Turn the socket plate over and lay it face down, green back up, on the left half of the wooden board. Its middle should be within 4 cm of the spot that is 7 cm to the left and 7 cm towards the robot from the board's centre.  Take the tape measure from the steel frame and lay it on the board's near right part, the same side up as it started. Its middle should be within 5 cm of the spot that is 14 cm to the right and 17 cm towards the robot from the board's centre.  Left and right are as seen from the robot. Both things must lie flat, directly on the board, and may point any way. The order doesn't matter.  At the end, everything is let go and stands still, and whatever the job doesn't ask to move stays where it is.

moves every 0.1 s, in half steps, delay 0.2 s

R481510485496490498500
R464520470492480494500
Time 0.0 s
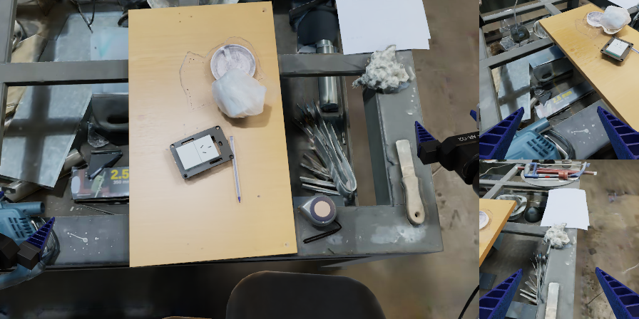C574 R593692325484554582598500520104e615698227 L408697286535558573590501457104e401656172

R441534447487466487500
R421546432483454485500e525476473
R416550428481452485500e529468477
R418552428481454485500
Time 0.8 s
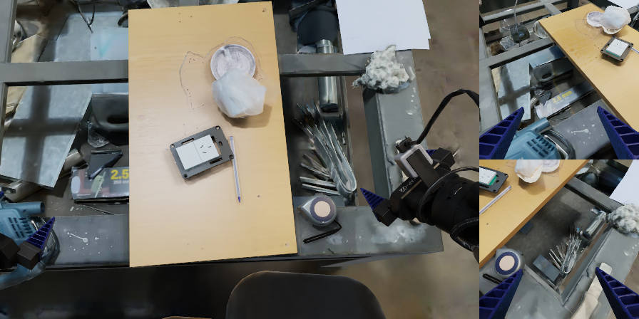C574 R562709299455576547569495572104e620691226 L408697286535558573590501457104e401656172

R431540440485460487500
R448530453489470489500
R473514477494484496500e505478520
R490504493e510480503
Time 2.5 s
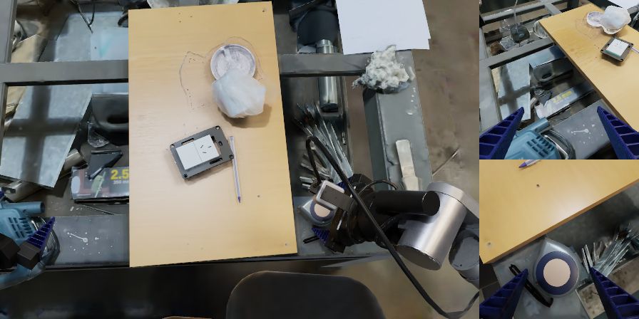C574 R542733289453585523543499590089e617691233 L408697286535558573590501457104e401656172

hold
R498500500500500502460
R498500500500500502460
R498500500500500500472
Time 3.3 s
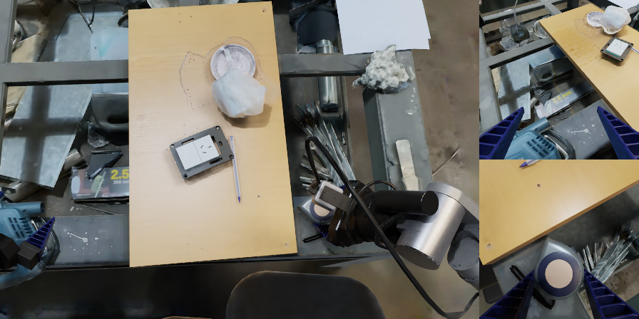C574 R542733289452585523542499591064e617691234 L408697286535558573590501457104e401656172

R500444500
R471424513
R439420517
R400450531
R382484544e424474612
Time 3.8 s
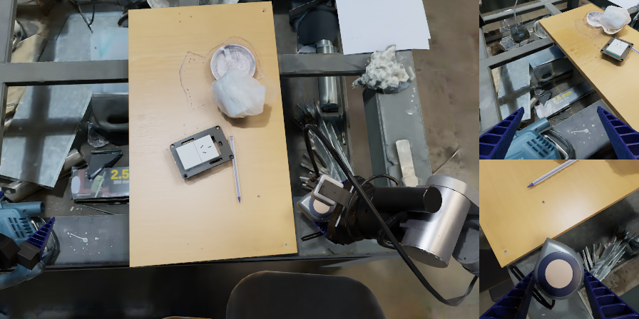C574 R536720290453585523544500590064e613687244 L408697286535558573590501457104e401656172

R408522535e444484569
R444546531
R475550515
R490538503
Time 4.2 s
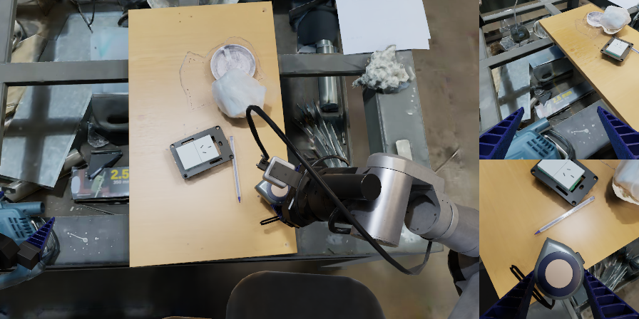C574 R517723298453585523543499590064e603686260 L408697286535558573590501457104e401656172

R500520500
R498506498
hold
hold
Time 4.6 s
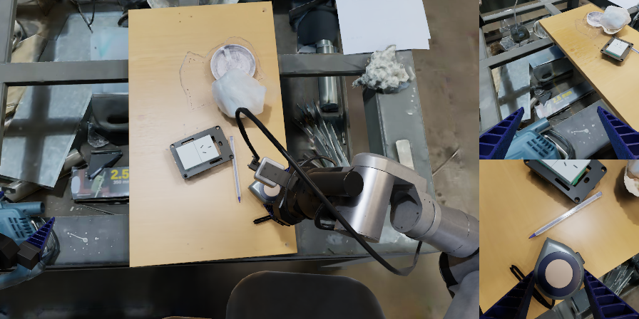C574 R516728298453585523543499590064e601688259 L408697286535558573590501457104e401656172

R500500500500500500540
R500500500500500500540
R500500500500500500531
R500500500500500500511
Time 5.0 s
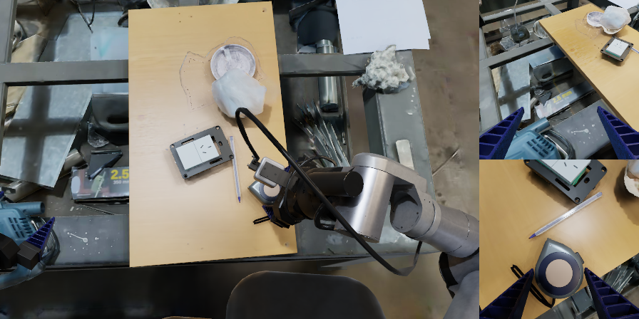C574 R516728298453585523543499590092e601688259 L408697286535558573590501457104e401656172

hold
hold
hold
hold
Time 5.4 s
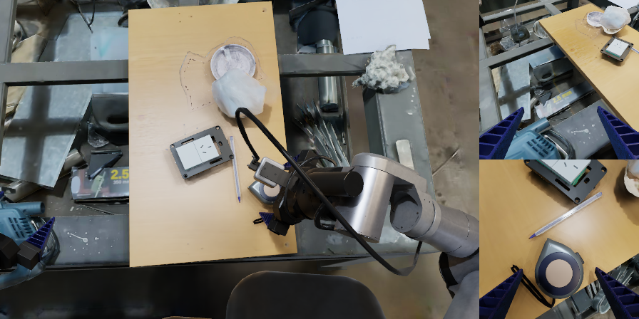C574 R516728298453585523543499590103e602687260 L408697286535558573590501457104e400655174

R506472498 L525506511496508504500
R512446497 L553514523494516508500
R540414498 L592524539487528511500
R564398495 L618532548483534515500
R570420502e559428479 L628532551483538517500
R566450501e560440465 L626532549483538517500
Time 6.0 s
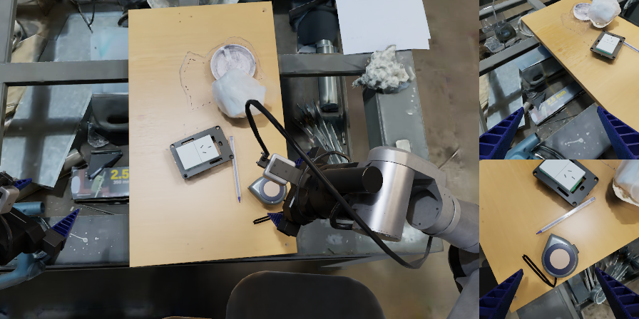C574 R523712296452585521542501591103e606680260 L424702294541567561581503442104e393647188

R540478502 L626532551483538517500
R512494503 L624532550483538517500
L619530554485538517500
Re510482495 L621528556485538517500
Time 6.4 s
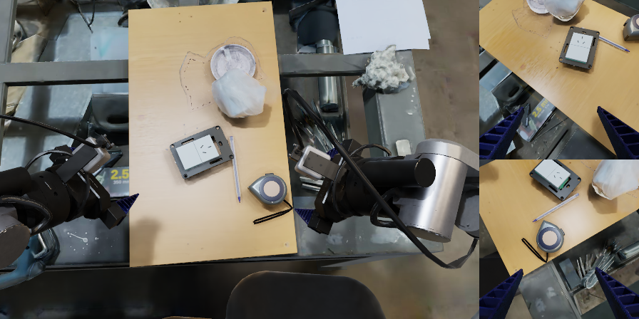C574 R531706296453585523542499591103e613672256 L451709304546580539562503421104e388636223

Re510480495 L598522547487528513500
L572516540491520510500
L535508522496510506500
L510500509
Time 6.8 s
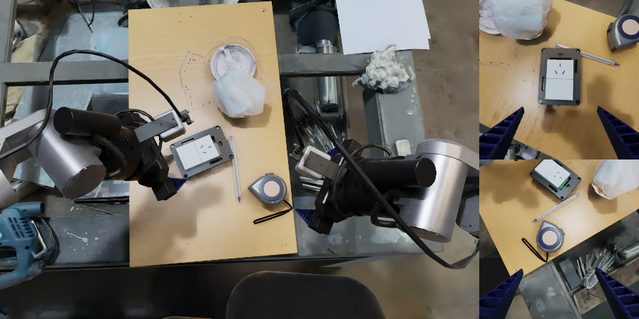C574 R532706296453585523543499590103e614670256 L472714313544587521542500409104e397631252

hold
hold
hold
hold
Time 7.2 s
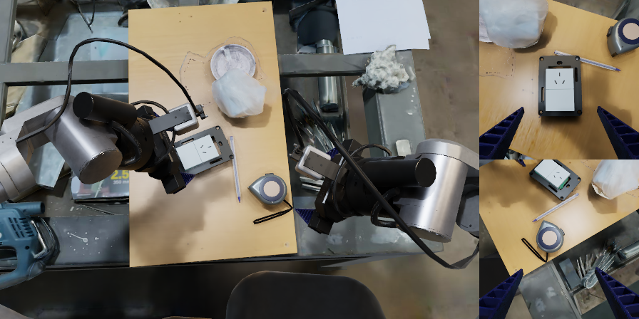C574 R531706296453585523543499590103e614670256 L473714314544587520541500409104e400631257

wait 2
L506520504
L512542507
L514560505498502500500
L514564505
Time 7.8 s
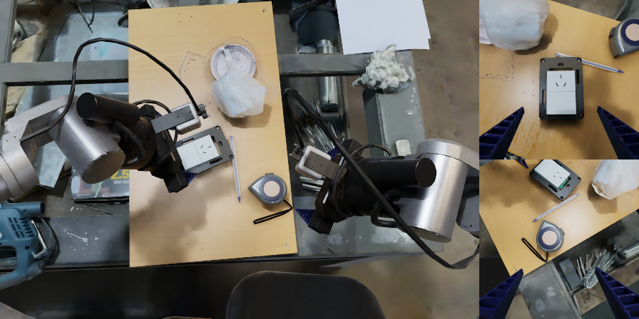C574 R532706296453585523543499590103e614670256 L475718315544587521541501409104e401632259

L510550503
L508536500
L504518502
L500508500
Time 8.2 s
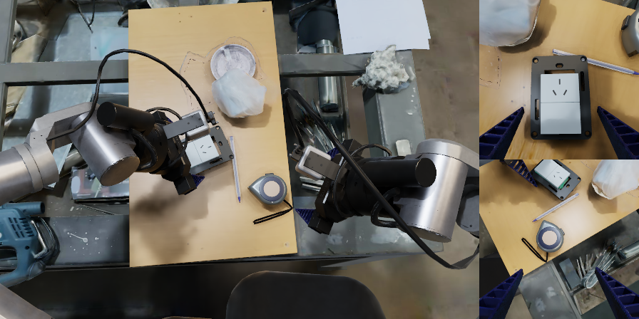C574 R532706296453585523543499590103e614670256 L478728317544587520540500409104e404634264

hold
hold
hold
hold
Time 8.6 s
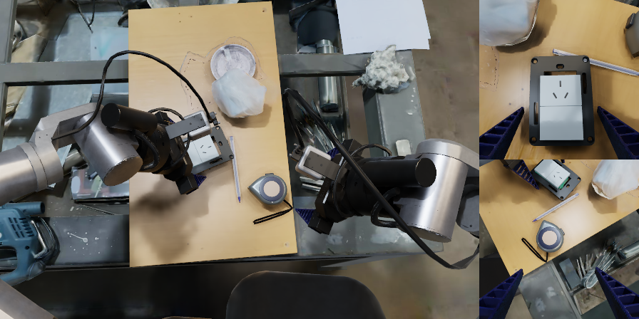C574 R532706296453585523543499590103e614670256 L478729317544587520541500409104e405635265

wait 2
L498500498500500500462
L498500498500500500462
L500500500500500500476
L500500500500500500485
L500500500500500500485
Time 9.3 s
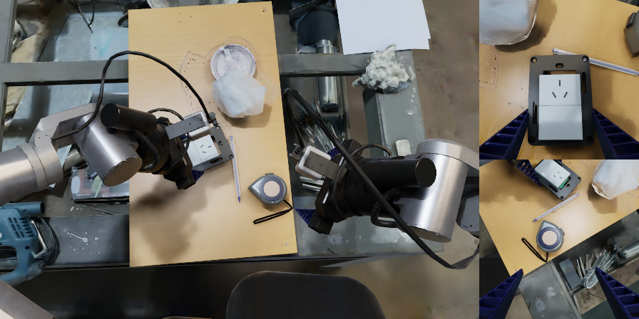C574 R532706296453585523543499590103e614670256 L477729317544587520541500409081e404635265

L500500500500500500485
R490498505489510509500 L500476500494490494490
R481496513481520521500 L500452500487480489490
R467490524466534536500 L503432510479466481490
R458488532456544546500 L507426516471454472490
R456488536451548548500 L507436520467448472490
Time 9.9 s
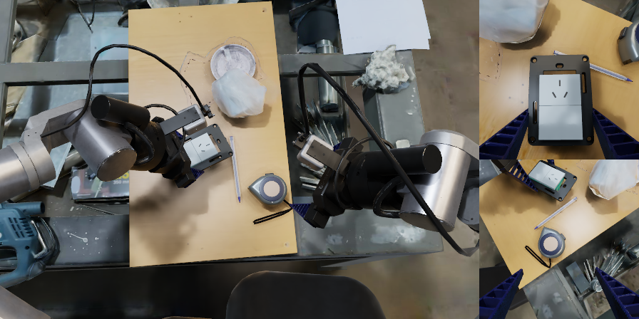C574 R528705299443580518554519582103e613673256 L478721316549586517553486416081e403634263

R456488534451548548500 L509446520467448472490
R456486536453548550500 L509454520467450472490
R456488536451546550500 L507460522467450472490
R456490534451546550500 L507466520467450472490
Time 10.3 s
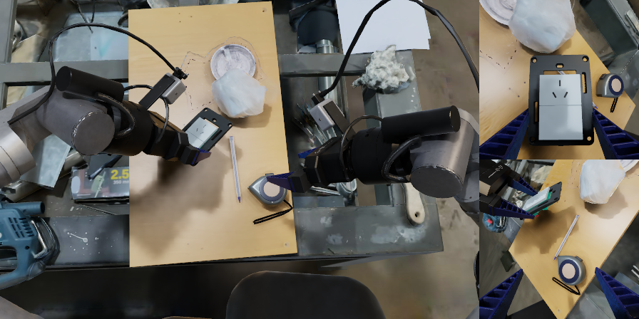C574 R518701306423562517562564546103e610682254 L480710319560578516573455449081e401633260

R456488534453546548500 L509466520467450472490
R458488534453546548500 L509468520467450472490
R458488532453546548500 L507470520467450474490
R456488530453544548500 L507470516465450474490
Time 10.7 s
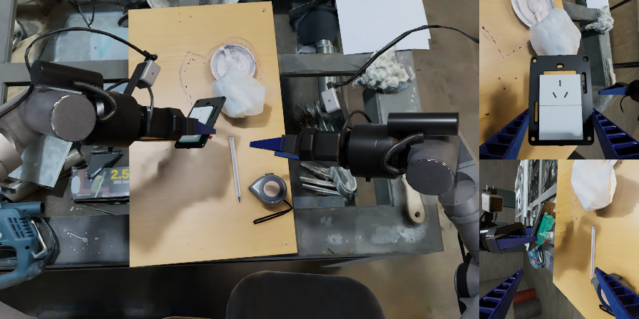C574 R509698314413539529540592498103e606694249 L482703323569569522572431492081e399633258

R454488530453544550500e456566464 L509468516467452472490
R454488530453544550500e444568463 L509468516467452472490
R454486528453544550500 L511468515467450472490
R463488520464536540500 L509472511473460477490
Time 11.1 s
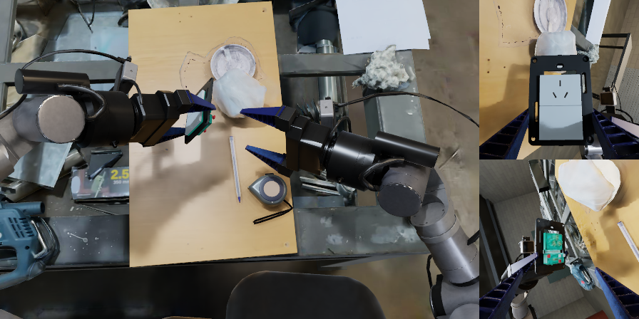C574 R500696322416521549498590457103e598706242 L484697327572562532551422536081e397633255

R469488512474526531500 L508480506481472483490
R484494505485512515500 L504488506490486491490
R494498498496502504500 L502494500
hold
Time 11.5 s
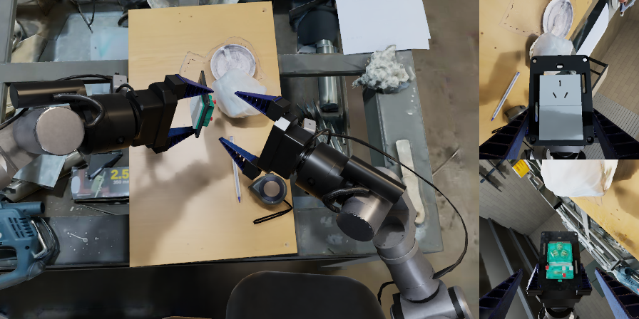C574 R494694326423515562469576443103e587715237 L485693329572558539531424557081e397631253

hold
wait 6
R477502515
R456506532498498502500
R442510541
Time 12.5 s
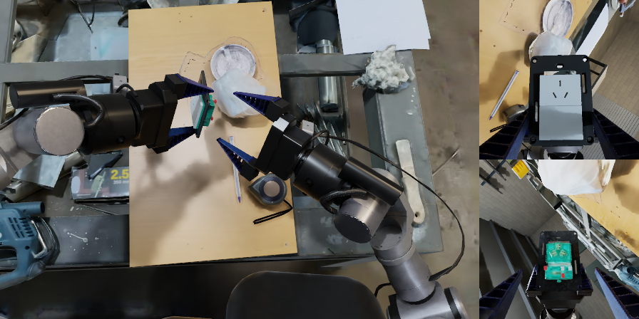C574 R493694327423515562469576443103e584715238 L485693329572558539531424557081e397631252

R439512547
R450510535
R465506526e490482534
R483504515e505486522
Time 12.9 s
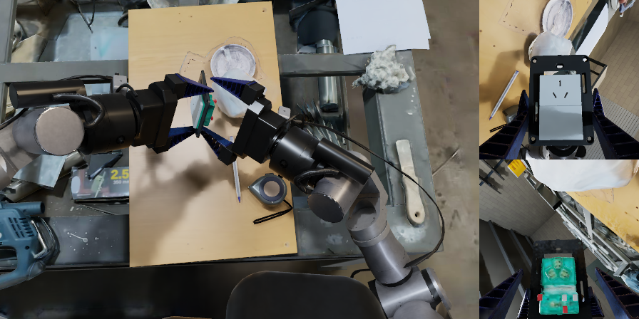C574 R482696335422515561469575442103e577714245 L485692329572558539531424557081e397631252

R496504504
hold
hold
hold
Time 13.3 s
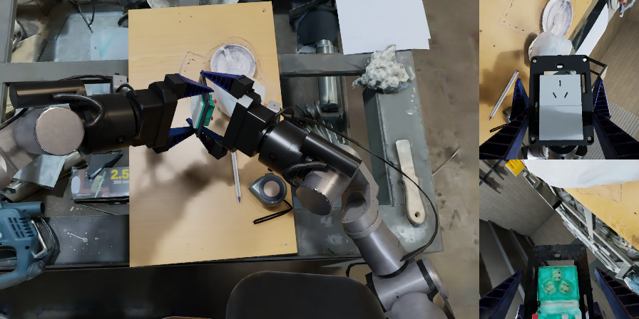C574 R479696337422515561469575442103e576713248 L485692329572558539531424557081e397631252

R500500502500500498463
R500500502500500498463
R500500500500500500476
R500502500500500500485
R500502500500500500485
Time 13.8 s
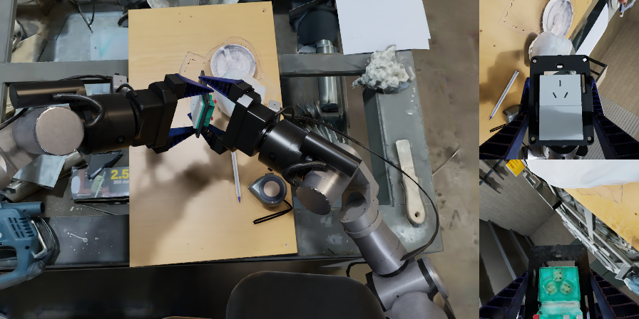C574 R479696337422515561469576442081e576713249 L485692329572558538531424557081e397631252

R500502500500500500485
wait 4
L502500500500500500523
L502500500500500500523
L500502498500500500516
R500496500
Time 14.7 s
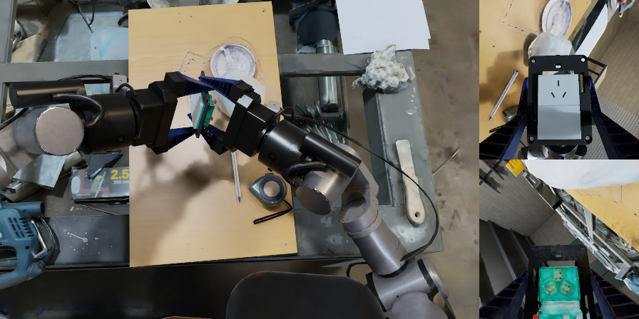C574 R479697337422515561469575442081e576713248 L485692329572558539531424557101e397631252

R500496500
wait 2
R511498487511492491490 L482488491
R519500475521484481490 L465474482
R503510474538474468490 L435460479
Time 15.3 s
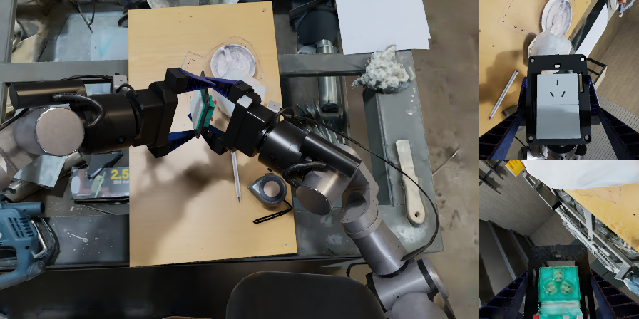C574 R480697336421515560473578444081e579711250 L484692328572558539531424557102e395631250

R483520475548464458490 L411454475
R475528483550462455490 L396458491
R471532486550464455490 L394466498
R469532484550462455490 L390472502
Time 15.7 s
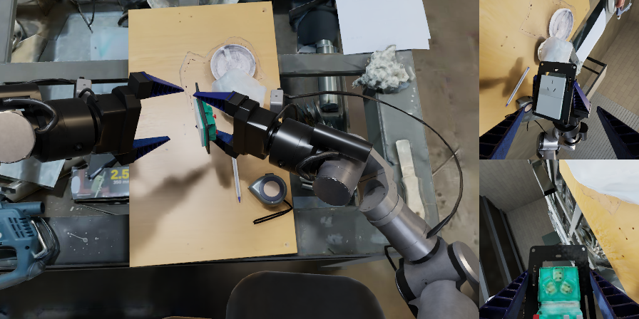C574 R478700331414521546508596472081e587701257 L467684323572558538531424557102e390632239

R469532484550462455490 L388474502
R471530488550464455490 L406480503
R469530484550462455490 L426486504
R467528482550462455490 L462494502
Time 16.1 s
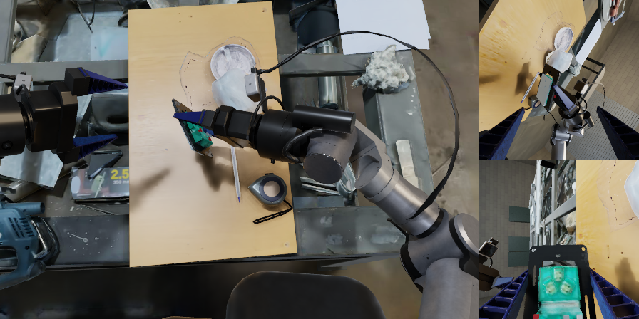C574 R472707327413537532543589516081e585691267 L446679322572558538531424557102e388633233

R467530482550462455490 L486498503
R465530482552460455490e450464531
R467530482552460455490e447466527
R467534480550462455490
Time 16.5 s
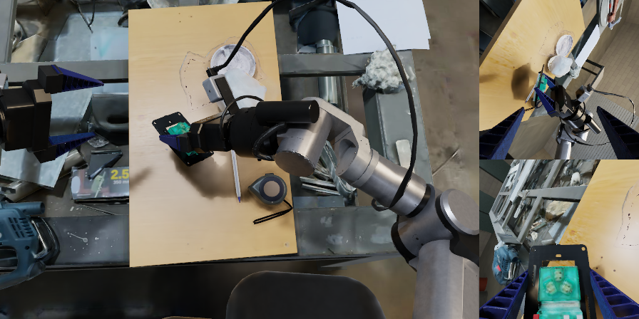C574 R466713324420555526557555561081e577682275 L441678323572558539531424557102e388634232

R467542482550462455490
R471554484542468462490
R479564487532476470490
R490558491517488483490
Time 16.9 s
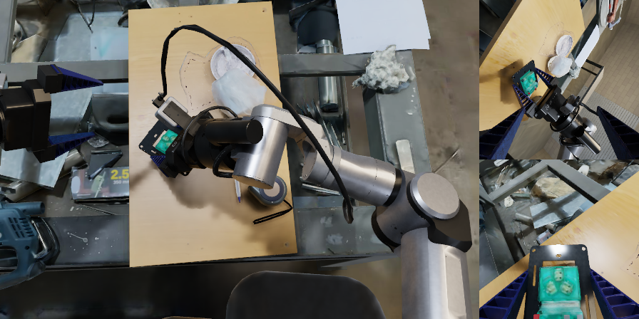C574 R460722321433568529548510587081e567676278 L441678323572558539531424557102e388634232

R496542494504496496490
R500522500
R498508498
R496500498
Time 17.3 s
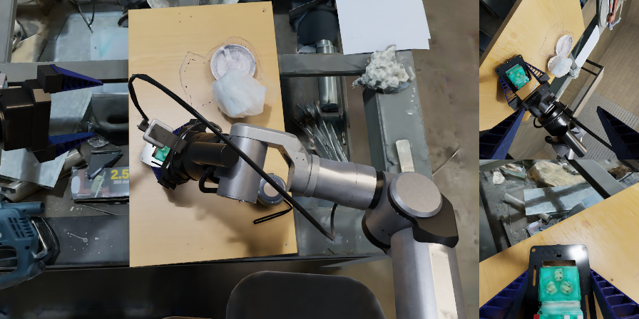C574 R459731320436571530543500590081e563677278 L441678323572558539530424557102e388634232

R496500498
R496500498
R496500498
hold
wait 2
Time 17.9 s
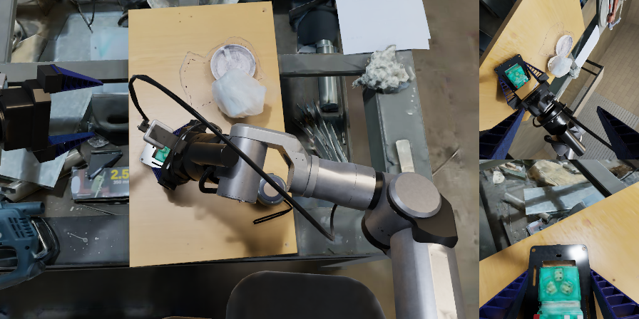C574 R459731320436571530543500590081e563678278 L441678323572558539531424557102e388634232

R500500500500500500524
R500500500500500500524
R500500500500500500517
hold
hold
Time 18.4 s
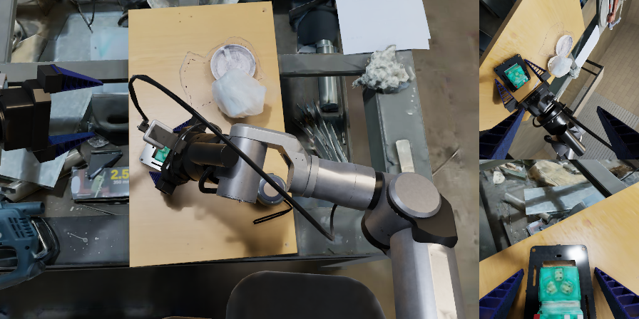C574 R459731320436571530543500590103e563677278 L441678323572558539531424557102e388634232

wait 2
R510480495
R519458489
R535422488
R543400482
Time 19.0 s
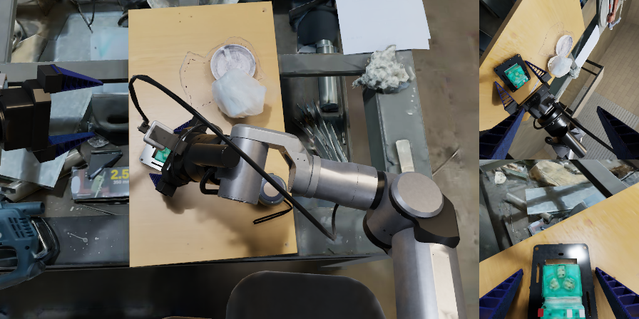C574 R460727319436571530543501590103e566675279 L441678323572558539531424557102e388634232

R537410486
R527432489
R516466495
R506488500
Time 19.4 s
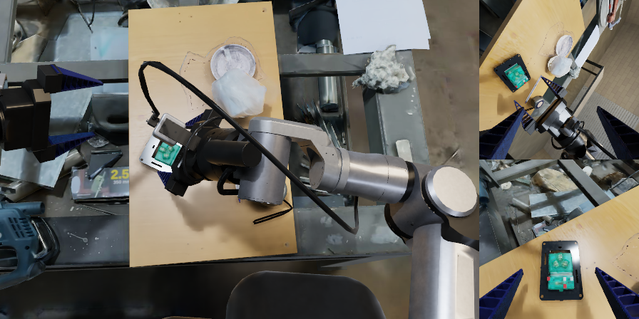C574 R468710315436571530543501590103e572668280 L441678323572558539531424557102e388634232

hold
R504500502
R504500502
R504500502
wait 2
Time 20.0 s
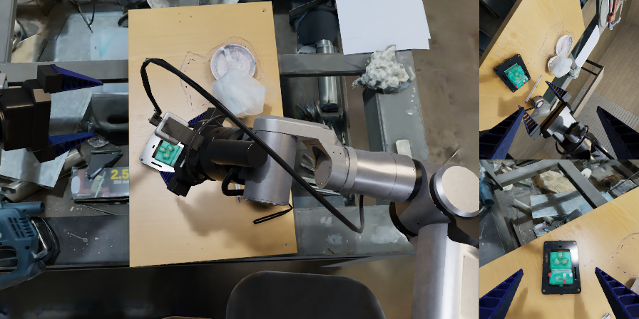C574 R468709315436571530543500590103e573667280 L441678323572558539531424557102e388634232

hold
hold
hold
hold
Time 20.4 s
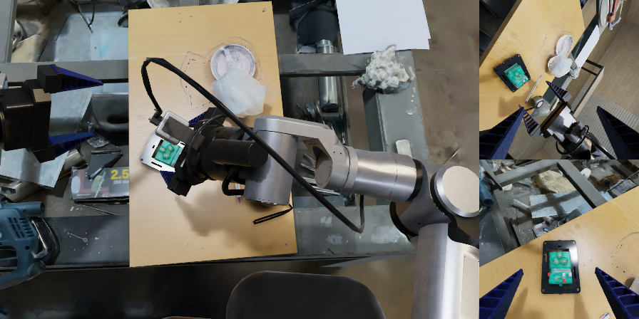C574 R468708315436571530543500590103e573667280 L441678323572558539531424557102e388634232

hold
hold
hold
hold
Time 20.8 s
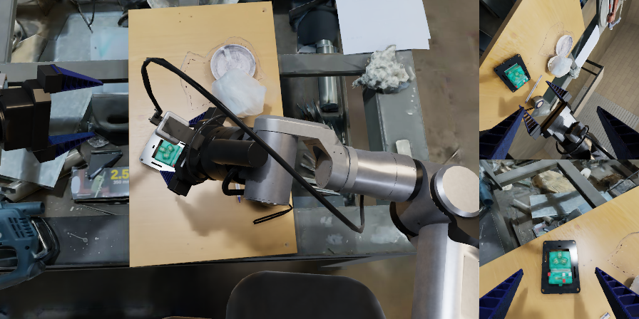C574 R468708315436571530543500590103e573667280 L441678323572558539531424557102e388634232

hold
hold
hold
hold
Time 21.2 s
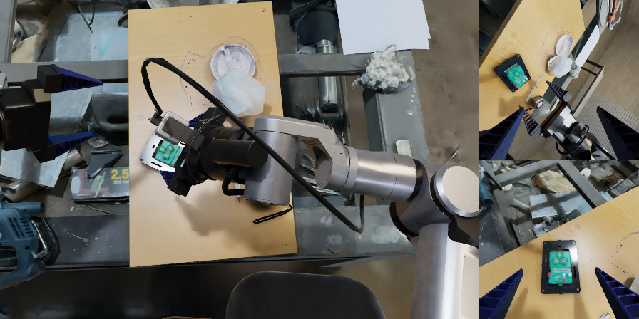C574 R468708315436571530543500590103e573667280 L441678323572558539531424557102e388634232

done
